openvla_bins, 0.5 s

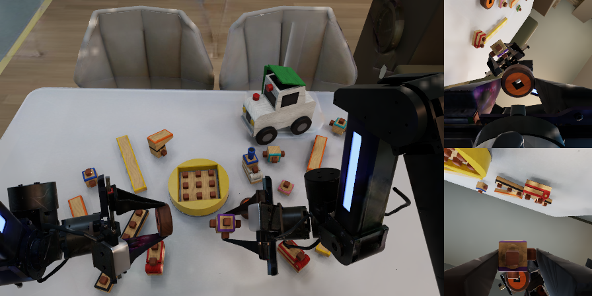R 14 147 614, -96 12 27, 1 93 -37, 42. L -101 117 535, 94 -11 34, -3 -97 -25, 51. Camera 702, 0 -64 -76

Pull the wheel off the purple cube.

108 137 147 106 147 144 0 75 113 124 109 103 113 33
